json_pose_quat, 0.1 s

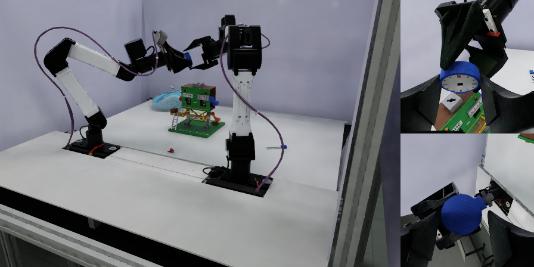R 286 22 334, 13 92 -36, 3 -37 -93, 69. L 277 34 336, 61 -73 31, -67 -68 -30, 53. Camera -878 -591 513, 84 41 -36, 44 -90 0
{"right": {"position": [0.286, 0.022, 0.334], "rotation": [0.562, -0.825, 0.023, -0.061], "gripper": 0.069}, "left": {"position": [0.277, 0.034, 0.336], "rotation": [0.221, 0.487, -0.331, 0.778], "gripper": 0.053}}

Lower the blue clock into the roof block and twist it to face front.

{"right": {"position": [0.286, 0.020, 0.336], "rotation": [0.563, -0.824, 0.022, -0.063], "gripper": 0.070}, "left": {"rotation": [0.220, 0.486, -0.331, 0.778], "gripper": 0.038}}
